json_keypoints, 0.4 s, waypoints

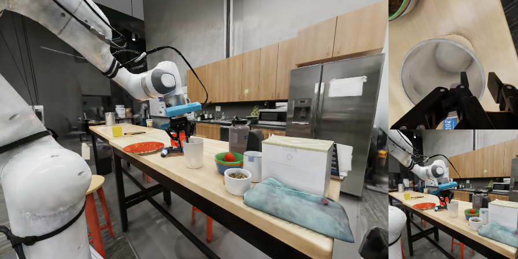R 436 -51 106, 12 -10 -99, -75 64 -16, 32. Camera -87 -420 269, 85 51 -15, 51 -86 -4
{"arm": {"points": [421.3, -38.9, 224.8, 455.4, -67.9, 110.5, 416.3, -35.0, 102.2]}}

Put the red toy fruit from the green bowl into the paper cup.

{"arm": {"points": [413.7, -45.0, 282.8, 450.4, -73.6, 169.2, 414.2, -37.9, 160.3]}}
